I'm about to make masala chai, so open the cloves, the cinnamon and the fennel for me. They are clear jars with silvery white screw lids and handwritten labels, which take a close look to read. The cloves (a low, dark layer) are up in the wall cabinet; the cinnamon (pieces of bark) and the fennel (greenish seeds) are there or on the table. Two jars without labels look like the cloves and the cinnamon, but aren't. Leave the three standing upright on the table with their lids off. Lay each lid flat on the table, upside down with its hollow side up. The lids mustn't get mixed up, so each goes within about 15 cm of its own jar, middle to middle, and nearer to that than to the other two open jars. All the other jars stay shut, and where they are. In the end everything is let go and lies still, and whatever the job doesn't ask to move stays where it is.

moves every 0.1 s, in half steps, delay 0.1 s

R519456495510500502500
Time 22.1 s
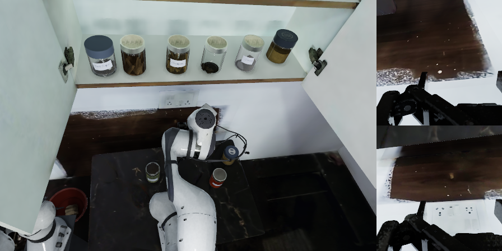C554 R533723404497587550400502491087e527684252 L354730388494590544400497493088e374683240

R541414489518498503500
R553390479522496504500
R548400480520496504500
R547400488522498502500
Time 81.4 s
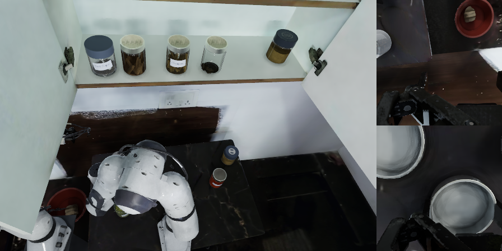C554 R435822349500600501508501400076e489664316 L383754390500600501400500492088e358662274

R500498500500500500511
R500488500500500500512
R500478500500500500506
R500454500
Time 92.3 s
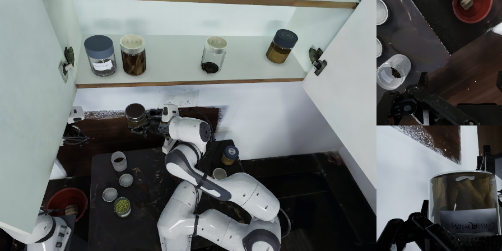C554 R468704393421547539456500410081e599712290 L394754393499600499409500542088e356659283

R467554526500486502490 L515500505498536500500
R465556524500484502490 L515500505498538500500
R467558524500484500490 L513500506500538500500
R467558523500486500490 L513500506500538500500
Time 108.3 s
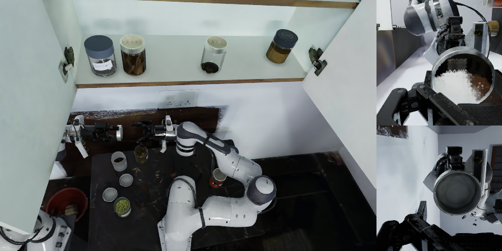C554 R458744403400500492508500400087e605727328 L450744403600500509500600500077e330671321

R432498494
R431498500
R453498502
R469498502
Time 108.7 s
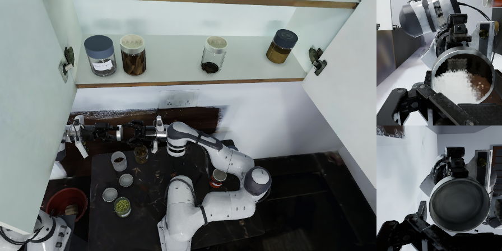C554 R446744402400500491509500400087e603729338 L450744403600500509500600500077e330671321

R487498502e493486515
R492498501e494482509
R496500501500500500472
R496500501500500500472
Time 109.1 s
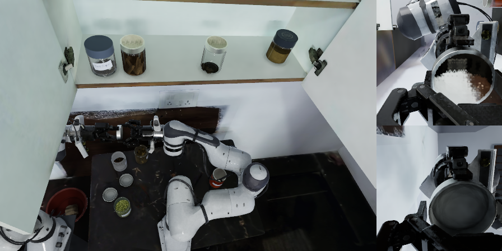C554 R443743402400500492508500400086e601728342 L450744403600500509500600500077e330671321

R498500502500500500474
R498500502500500500483e497484504
R498500502500500500483e495482503 L500498500500500500514
R498500502500500498483 L500498500500500500511
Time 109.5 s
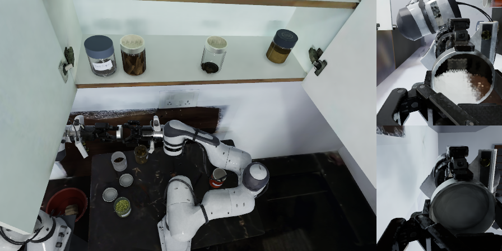C554 R443743402400499492508500400077e601727343 L450744403600500509500600500077e330671321

R500500502 L490498498500500500511
R502500502 L480500498500500500505
R518500503 L458500494
R534500502 L443498492
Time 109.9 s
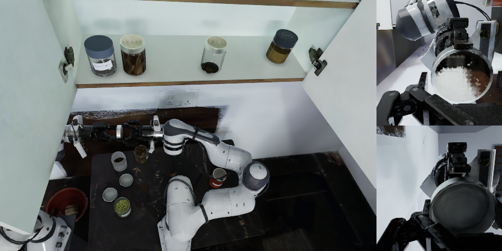C554 R443743402400500492508500400077e601724342 L447744403600500509500600500088e329671320

R547520498499496486490 L450490493
R548542493499492469490 L469482492
R544552492501492460490e471372456 L485480495
R546546494501494462490 L480482496
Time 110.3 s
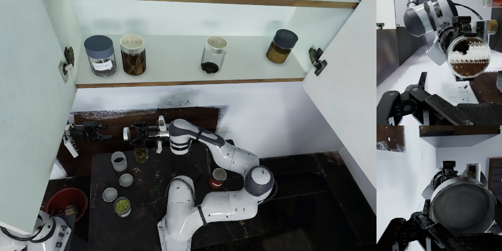C554 R452749402401513489511499401077e601713333 L439742402600500509500600500088e325672313

R548548493500496465490 L476482496
R550548491500496465490 L477482494
R548548493500498465490 L479482494
R546548492501498464490 L479480494
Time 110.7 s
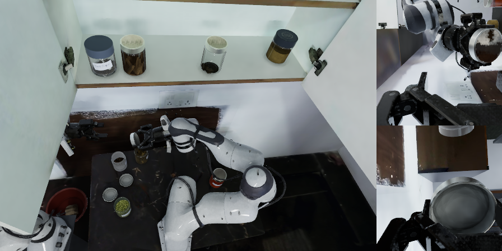C554 R462760400408538487513497401077e594694325 L434738402600500509500600500088e324672307

R546548492500498465490 L479480494
R548548493500498465490 L477482494
R548548493502500466490 L477482494
R548548493503500464490 L479482494
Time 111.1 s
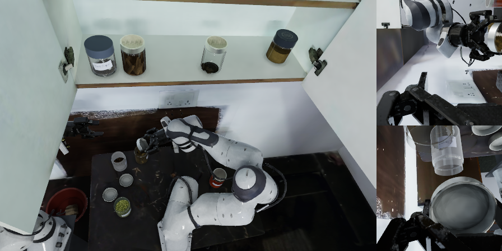C554 R472770399420559486513495401077e584681319 L430734402600500509500600500088e323672302

R546548494505498464490 L478482496
R545550498504498466490 L478482496
R543552498504498466490 L478480496
R543554498506498465490 L479480494
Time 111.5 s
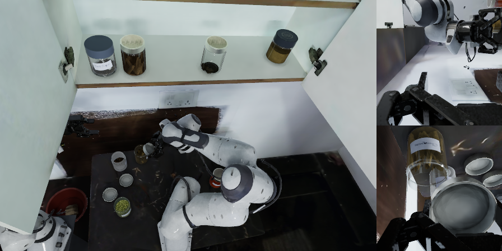C554 R482780398437577487513494401077e573671317 L425730401600500509500600500088e323673297

R540554501507498463490 L479482494
R538556503509500463490 L476482496
R534560504509500463490 L478482496
R530562501509500463490 L478482496
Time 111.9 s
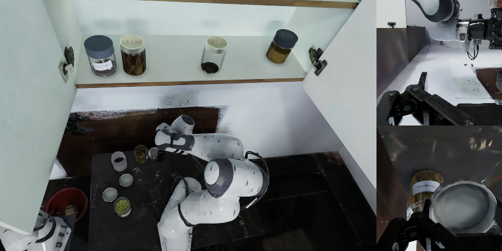C554 R491792398459591491513496401077e559663319 L421726401600500509500600500088e322674292

R522564504509502463490 L478482496
R515564507509502463490 L478482496
R507566507508504465490 L479482494
R502566509508504467490 L479482494
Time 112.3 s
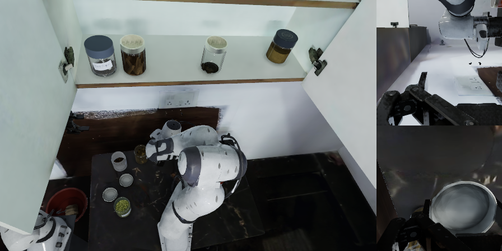C554 R496806398484599497511498401077e538658327 L416722400600500509500600500088e322675288

R497566508506504477490 L478482496
R495566505505504485490 L482484497
R495552507503502492490e367530525 L492492497
R497542504e412528525 L499500496
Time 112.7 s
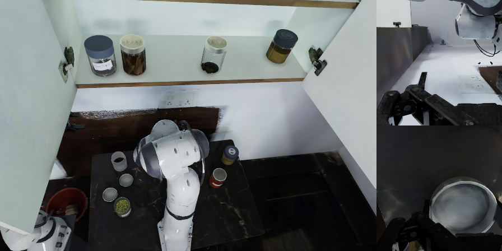C554 R496818399499600500508500400077e511659335 L413719400600500509500600500088e322676285

R498524502
R495506503
R496502501500498502514
R496502501500498500511
